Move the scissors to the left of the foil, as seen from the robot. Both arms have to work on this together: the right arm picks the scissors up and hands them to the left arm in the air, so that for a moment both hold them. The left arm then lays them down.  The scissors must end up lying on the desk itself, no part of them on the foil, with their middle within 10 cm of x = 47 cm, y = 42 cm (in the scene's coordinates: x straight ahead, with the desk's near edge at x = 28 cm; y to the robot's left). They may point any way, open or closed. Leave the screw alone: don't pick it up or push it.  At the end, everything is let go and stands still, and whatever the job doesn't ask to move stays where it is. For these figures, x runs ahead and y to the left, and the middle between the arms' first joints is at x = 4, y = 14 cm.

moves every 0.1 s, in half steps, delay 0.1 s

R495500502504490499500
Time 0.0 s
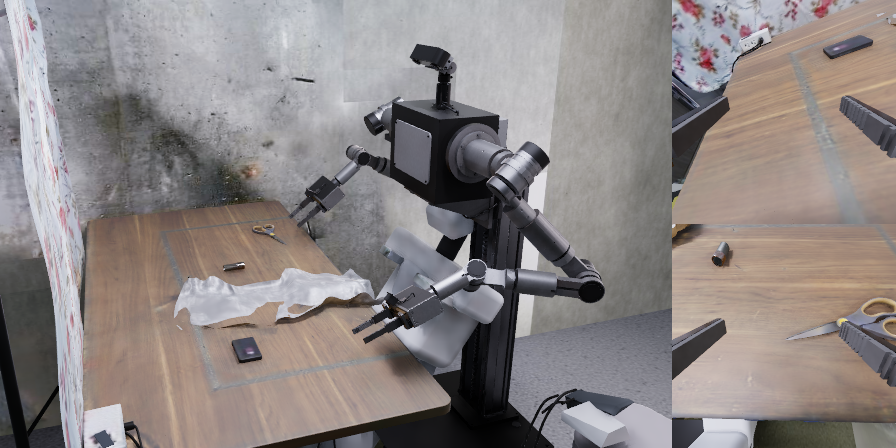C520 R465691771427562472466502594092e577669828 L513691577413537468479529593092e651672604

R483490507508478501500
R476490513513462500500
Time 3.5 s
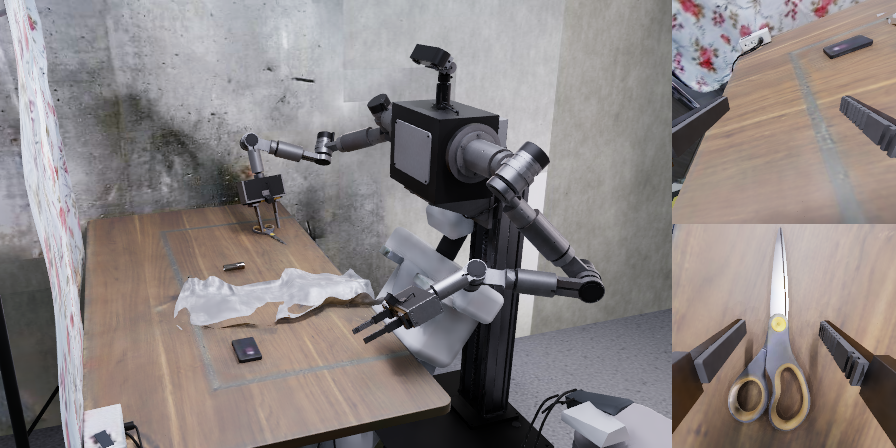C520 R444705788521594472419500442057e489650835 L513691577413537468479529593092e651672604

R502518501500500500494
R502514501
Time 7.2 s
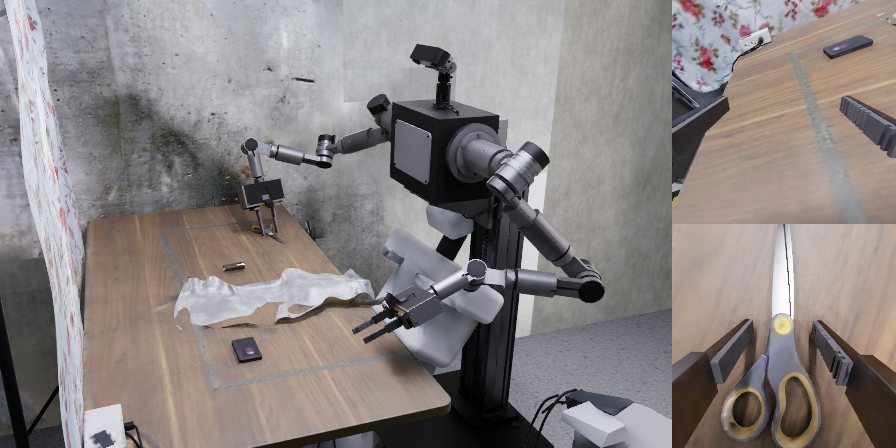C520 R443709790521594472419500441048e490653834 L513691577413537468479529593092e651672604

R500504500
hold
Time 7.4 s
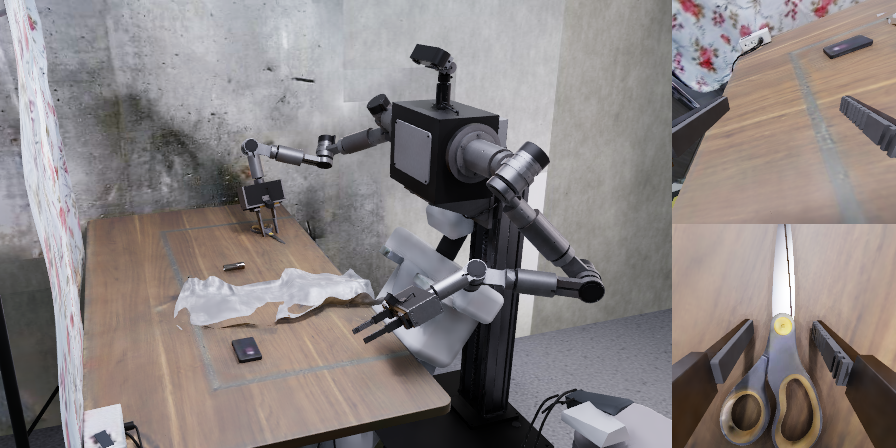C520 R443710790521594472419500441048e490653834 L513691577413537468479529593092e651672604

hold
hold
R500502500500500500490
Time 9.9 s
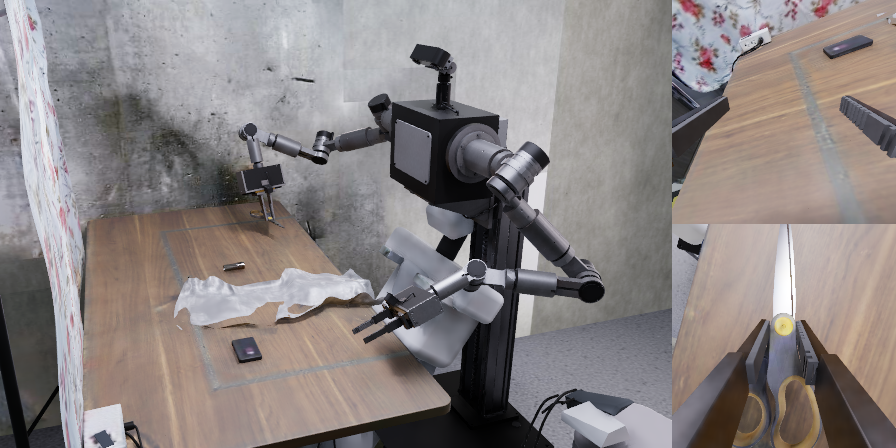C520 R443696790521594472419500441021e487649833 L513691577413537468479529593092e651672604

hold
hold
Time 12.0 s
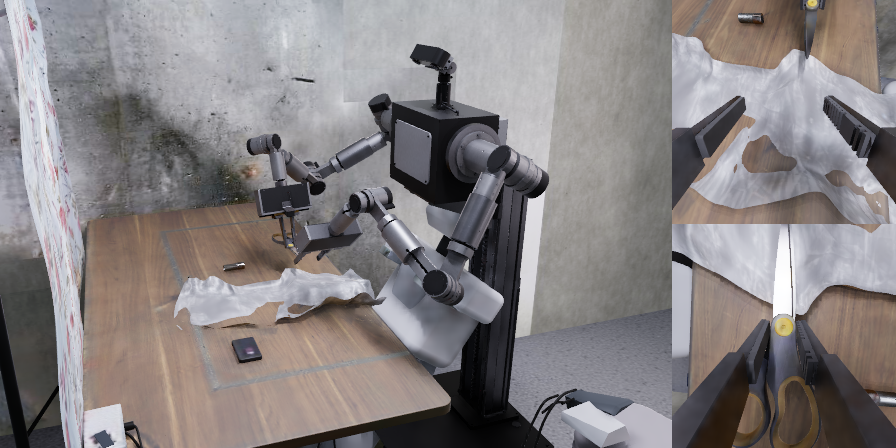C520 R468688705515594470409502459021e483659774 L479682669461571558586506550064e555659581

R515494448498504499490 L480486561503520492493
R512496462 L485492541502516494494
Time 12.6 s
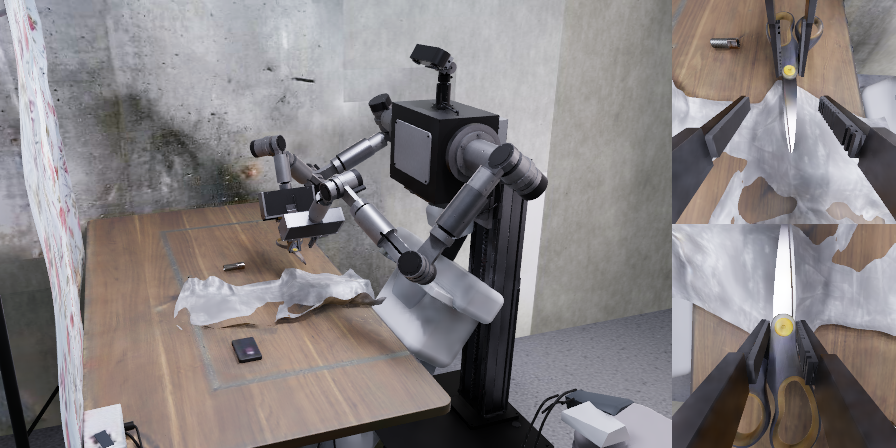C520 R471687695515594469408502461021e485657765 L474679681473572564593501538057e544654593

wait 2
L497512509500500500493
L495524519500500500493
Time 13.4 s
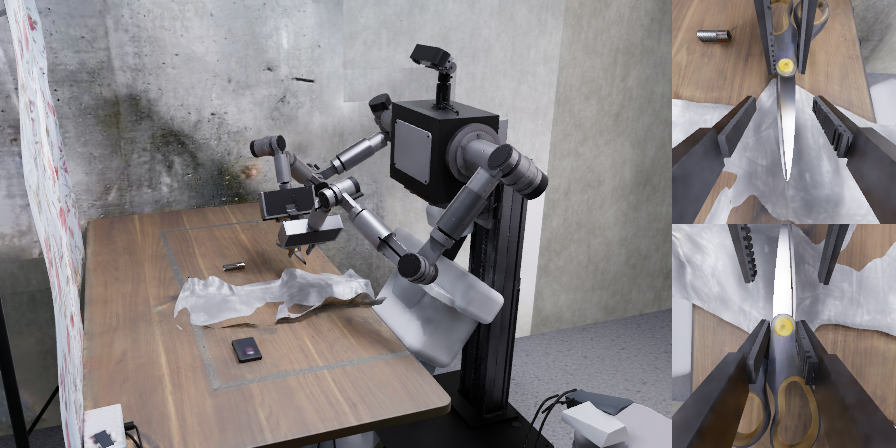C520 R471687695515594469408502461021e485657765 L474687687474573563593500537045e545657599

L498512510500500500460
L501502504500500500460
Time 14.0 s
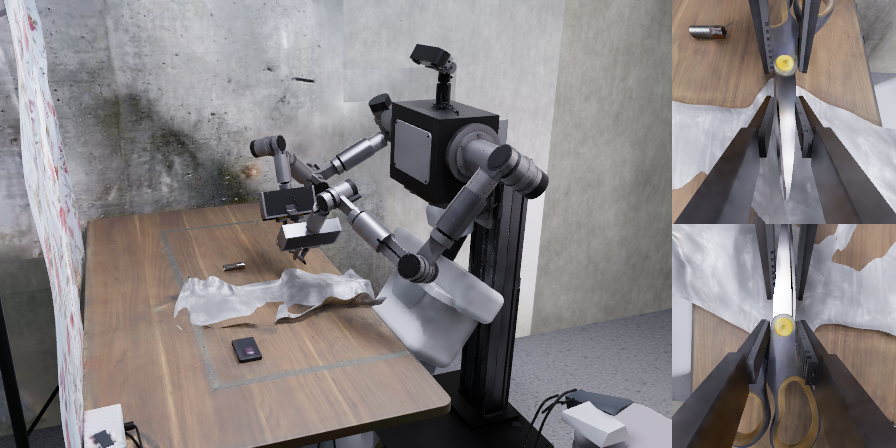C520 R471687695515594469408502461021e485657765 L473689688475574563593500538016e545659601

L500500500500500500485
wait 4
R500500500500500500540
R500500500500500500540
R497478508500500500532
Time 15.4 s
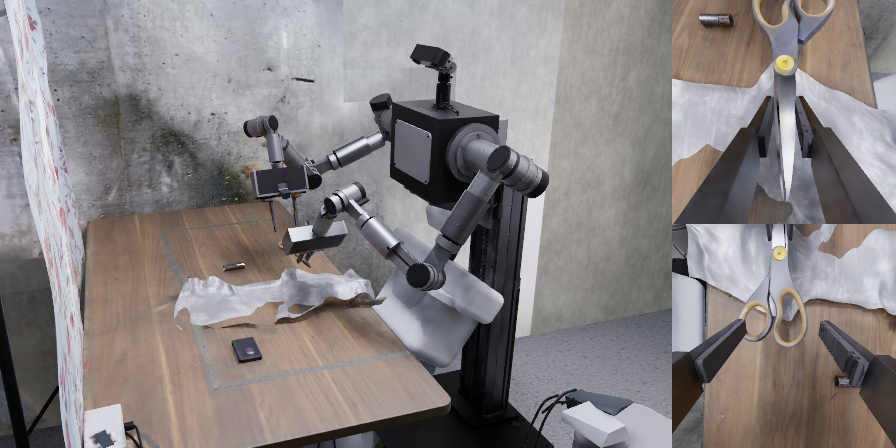C520 R463674707514594469408501462060e480652768 L477689678472574561591500542016e551663596

R475498540 L535504385497486497490
R488500521 L539508382497484497490
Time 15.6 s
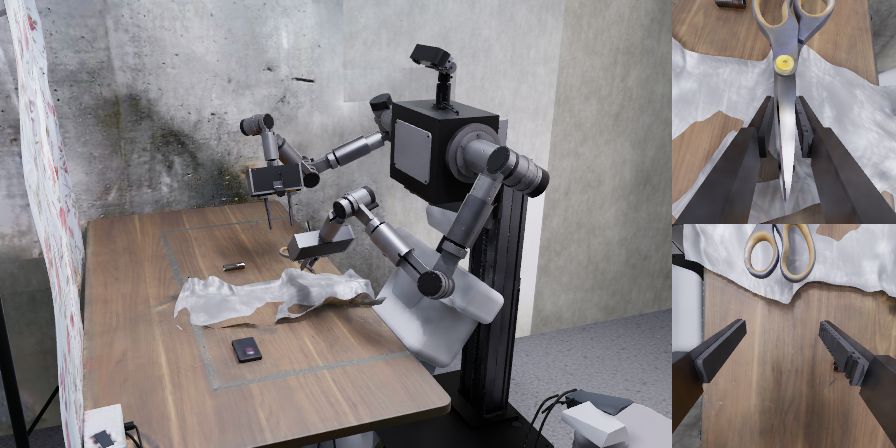C520 R460674712514594469407502462060e478652772 L480689666469575559588500547016e557665588

R496500505 L538506384496484499490e569512438
L539506382496484499490
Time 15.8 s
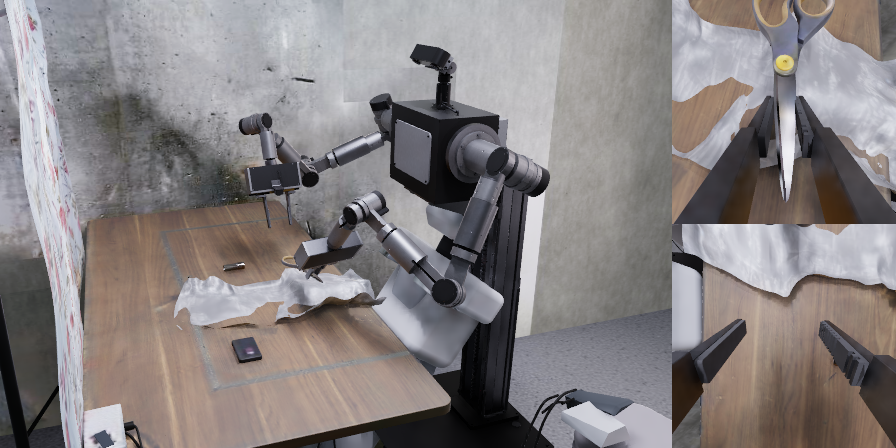C520 R459674714514594469407502462060e478652774 L484690653466575556585500552016e564666581

L538504384497484497490
Re506504489 L540506385497486497490
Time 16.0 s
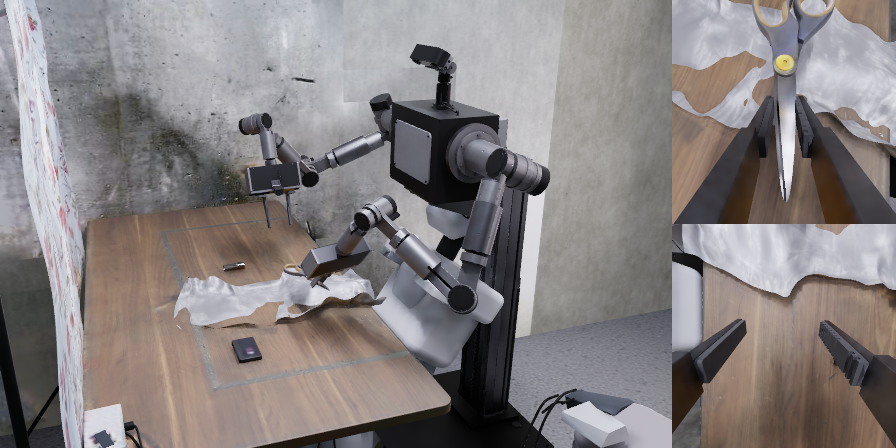C520 R459674714514594469407502462060e478652773 L488690641463576553582500557016e571666574

Re507504488 L538506384496486499490
L538506384496484499490
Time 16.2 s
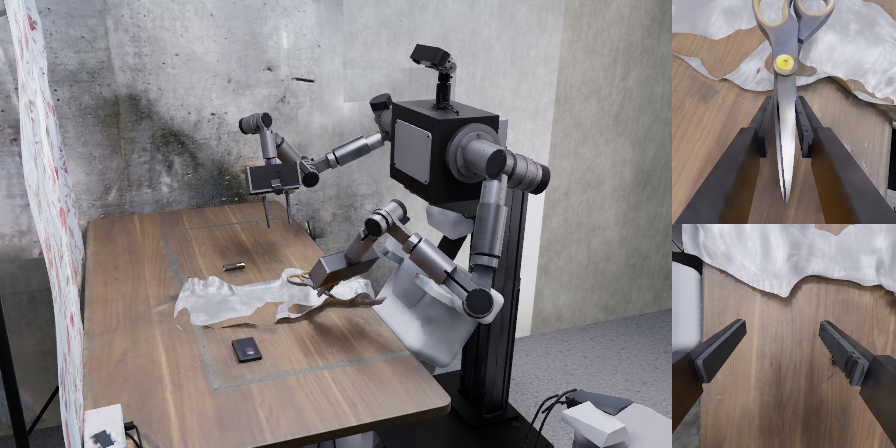C520 R459674714514594469407501462060e478652773 L492690628461577550579500562016e579665568

L538508384497484497490
L536530394497488497490
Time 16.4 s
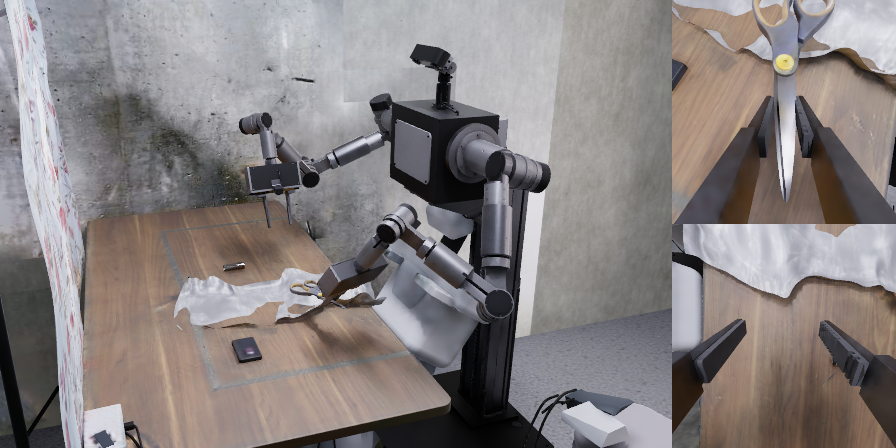C520 R459674714514594468408501462060e478652772 L496691615458578547575500566016e588663563

L532548407498490499490
L523564436499494497490
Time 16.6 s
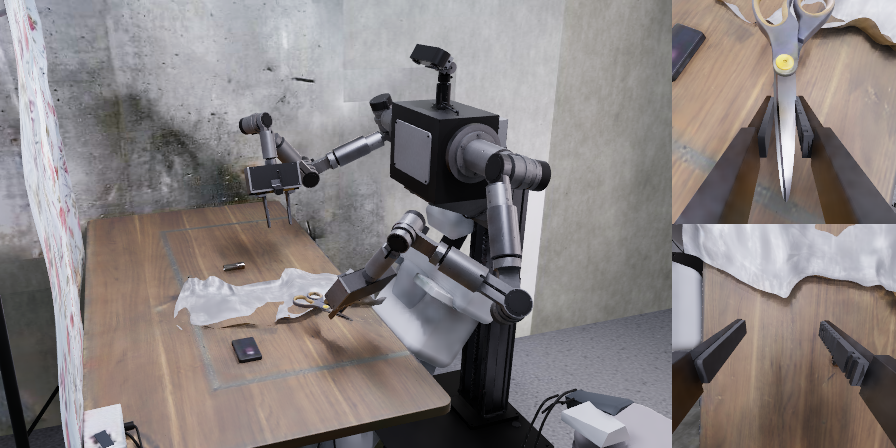C520 R459674714514594469407501462060e478652772 L499694604456578544572501569016e596662559

L516570463
L509556480
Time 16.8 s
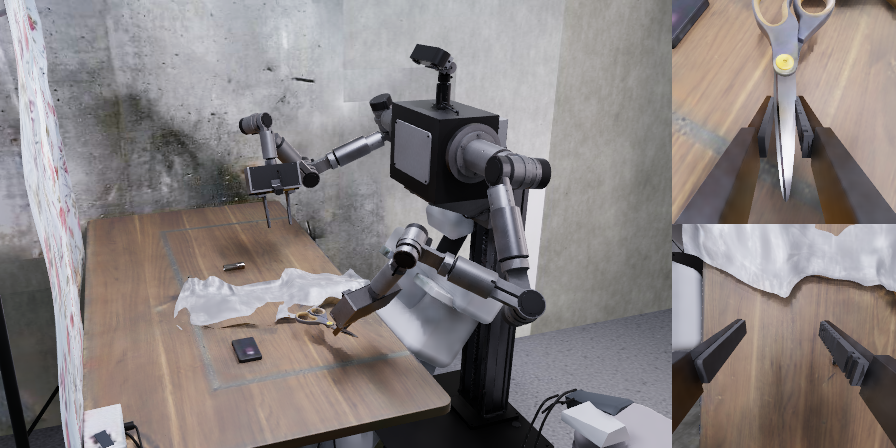C520 R459674714514594469407501462060e478652772 L502702598456579543571501570016e601662559

L507540488
L503526491
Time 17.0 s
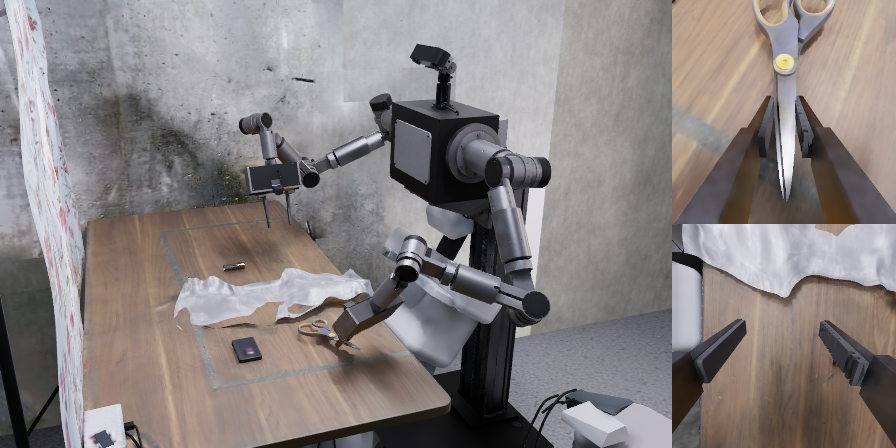C520 R459674714514594469407501462060e478652772 L503708596457579543571500570016e604663560

L502516494
Re505504491 L501508498
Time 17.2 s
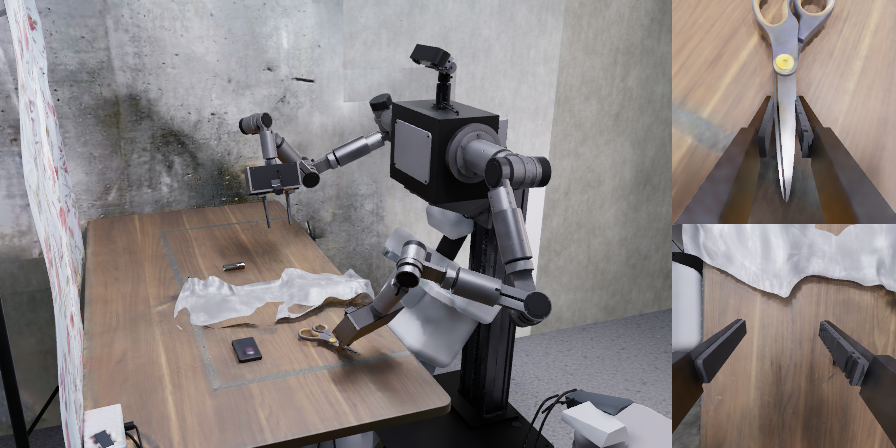C520 R459674714514594469407501462060e479652772 L503710595457579543571500571016e605664561

Re505504491
hold
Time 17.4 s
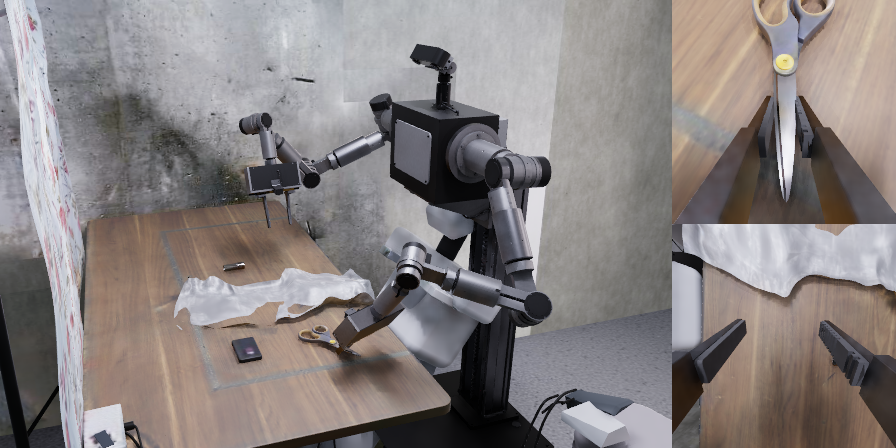C520 R459674714514594469408501462060e479652771 L503710595457579543571500571016e605664561

hold
hold
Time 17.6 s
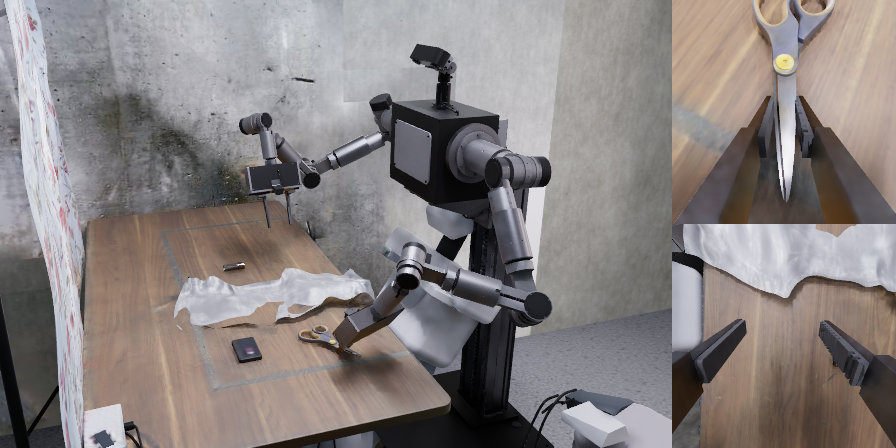C520 R459674714514594469408501462060e479652771 L503710595457579543571500571016e605664561

hold
L500500500500498500536
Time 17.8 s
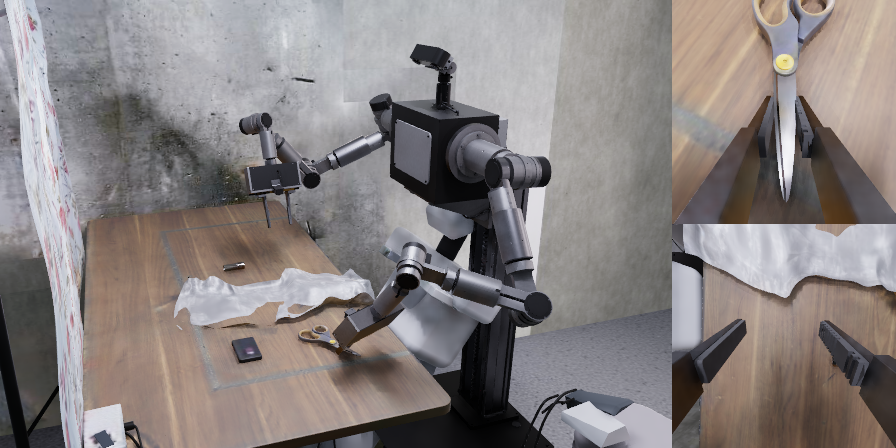C520 R459674714514594469408501462060e479652771 L503710595457579543571500571016e605664561

L500498500500498500536
L503484497500500500528
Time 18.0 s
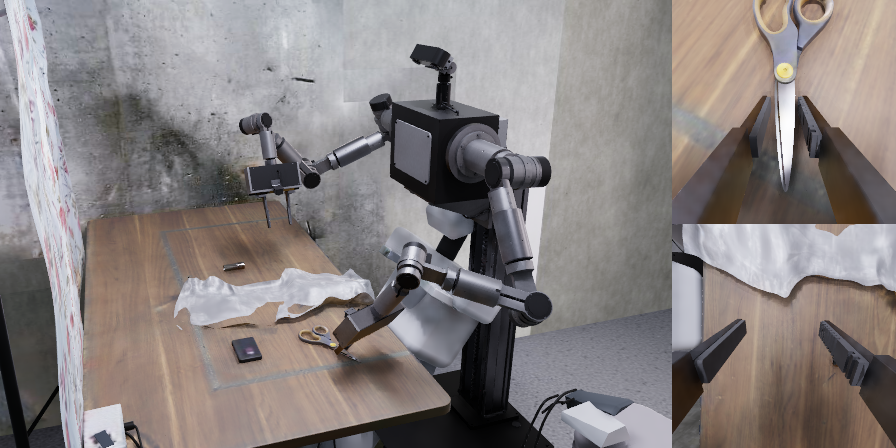C520 R459674714514594469407502462060e479652771 L503710595457579543571500571029e605664561

L506472494500500500515
L510456489
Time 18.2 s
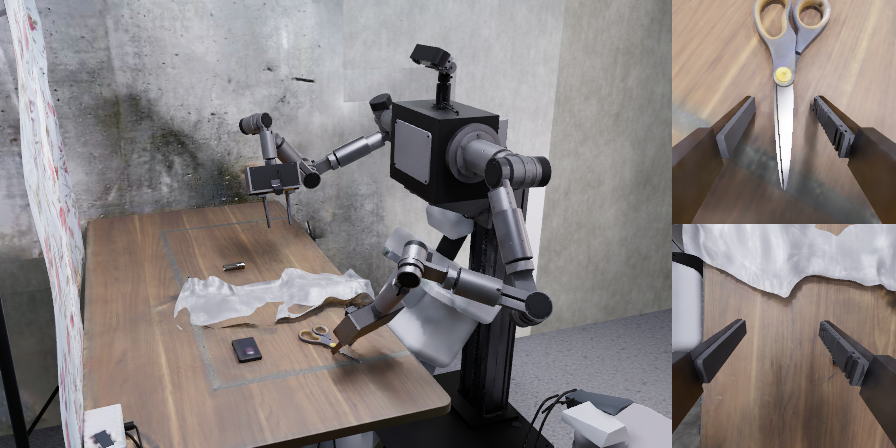C520 R459674714514594469407502462060e479652771 L503708595456579544571500571049e605664560

L511442487
L510442489
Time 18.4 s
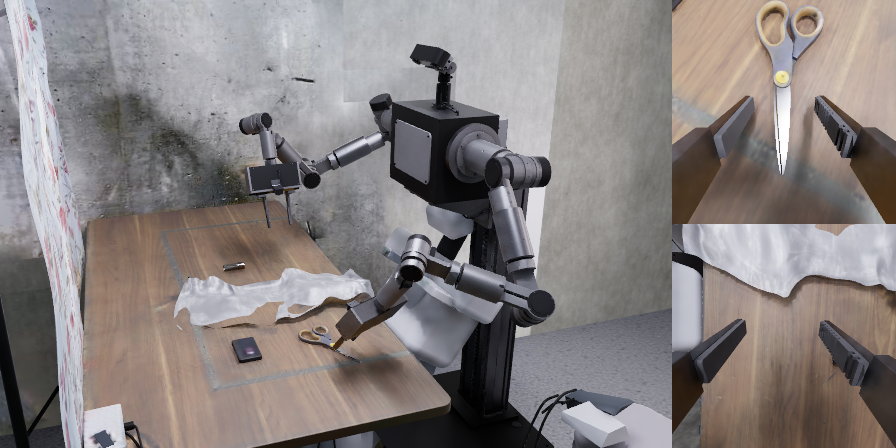C520 R459674714514594469407502462060e479652771 L505703594457579544571499571050e606662558

L510448489
L510460491
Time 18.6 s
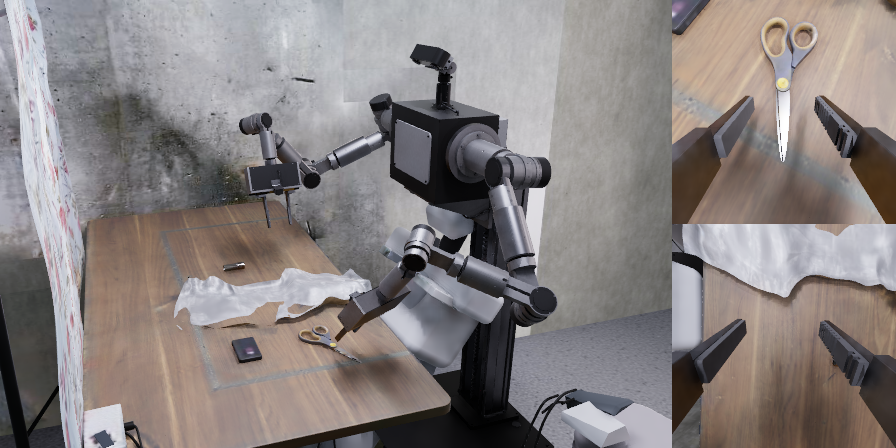C520 R459674714514594469407502462060e479652771 L506697593457579544571500571050e605659556

L506472494
L503486497
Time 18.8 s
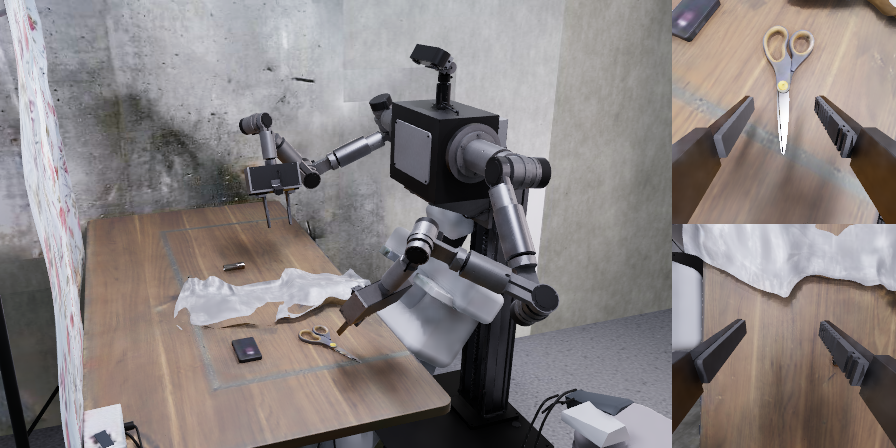C520 R459674714514594469407502462060e479652771 L507693592457579544571500571050e605657555

hold
hold
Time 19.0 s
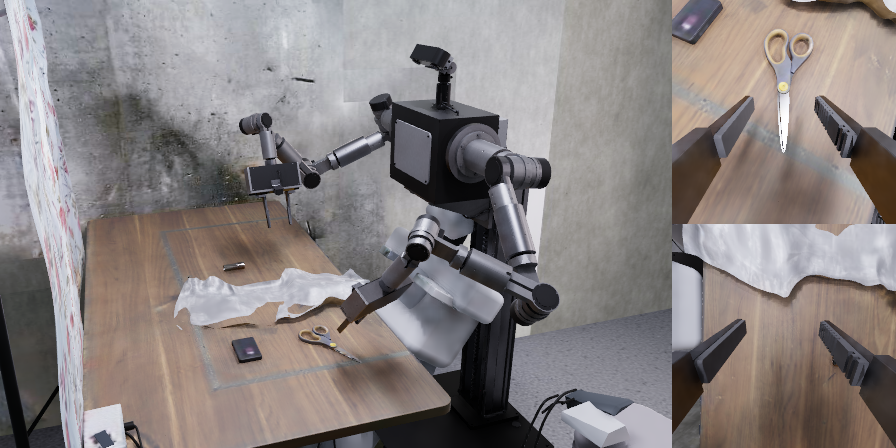C520 R459674714514594469407502462060e479652771 L507692592457579544571500571050e605657554

hold
hold
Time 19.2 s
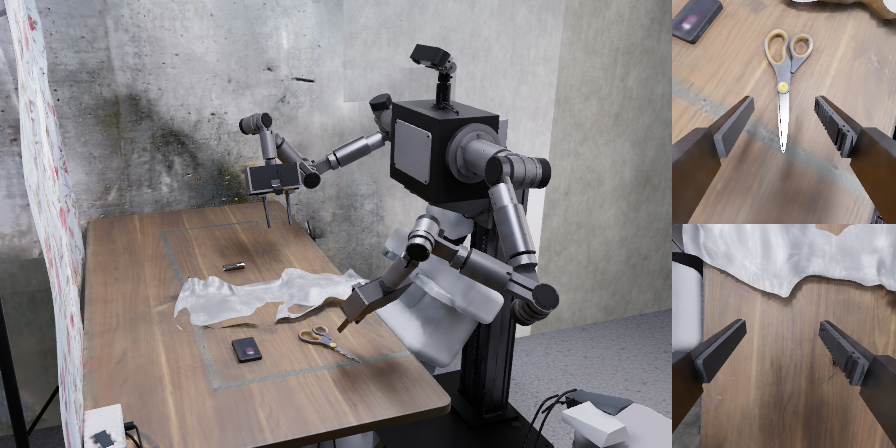C520 R459674714514594469407502462060e479652771 L507692592457579544571500571050e605657554

hold
hold
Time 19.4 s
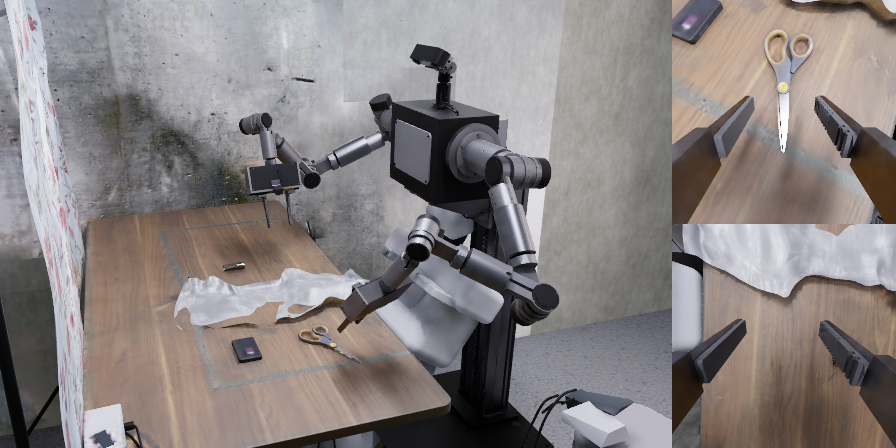C520 R459674714514594469407502462060e479652771 L507692592457579544570500571050e605657554

hold
hold
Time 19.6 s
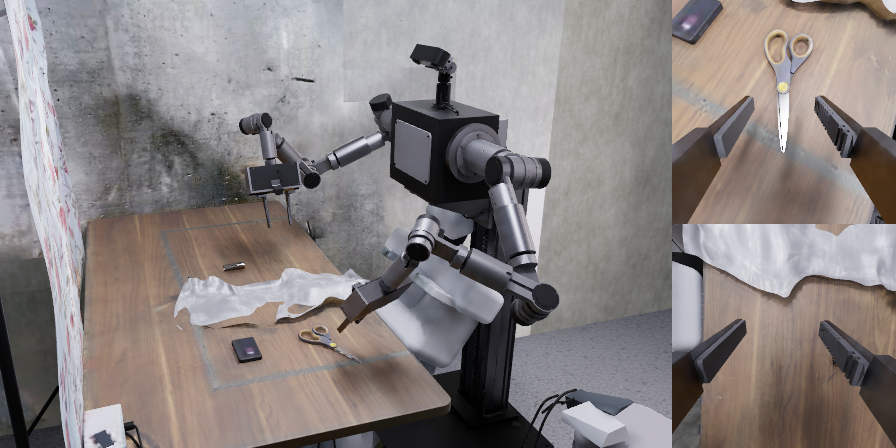C520 R459674714514594469407502462060e479652771 L507692592457579544570500571050e605657554

hold
hold
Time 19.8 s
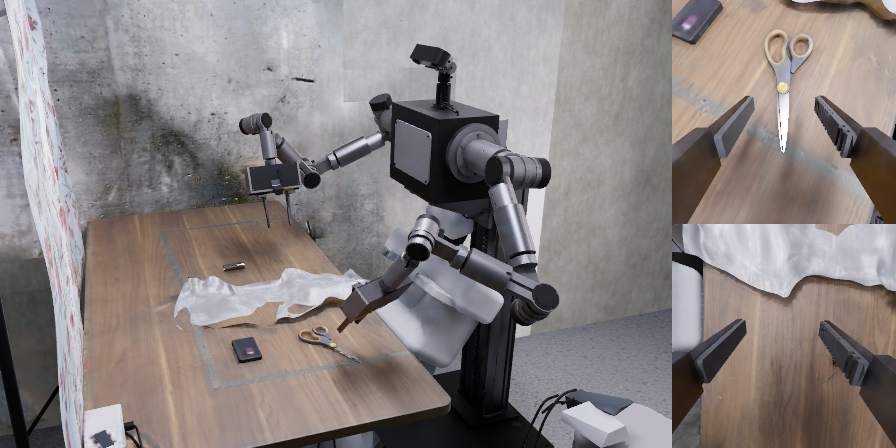C520 R459674714514594469407502462060e479652771 L507692592457579544570500571050e605657554

hold
hold
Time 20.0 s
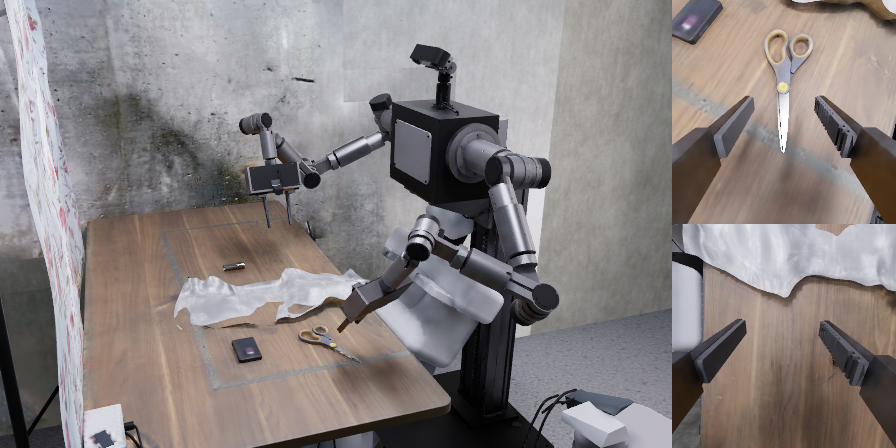C520 R459674714514594469407502462060e479652771 L507692592457579544570500571050e605657554

hold
hold
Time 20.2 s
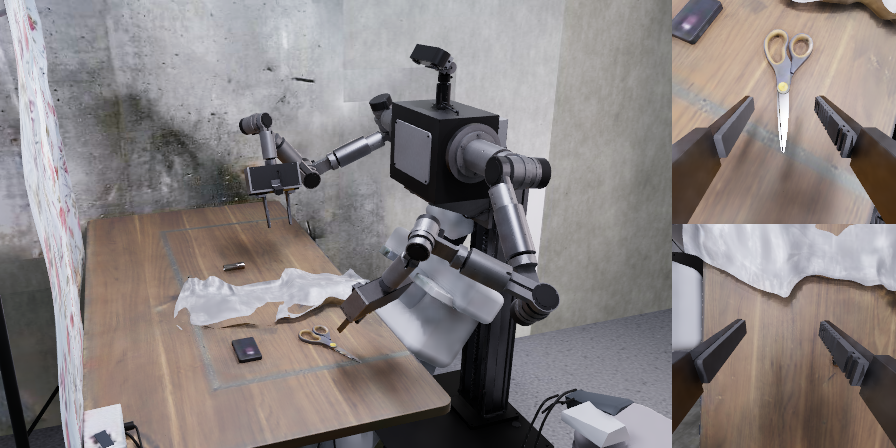C520 R459674714514594469407502462060e479652771 L507692592457579544570500571050e605657554

done
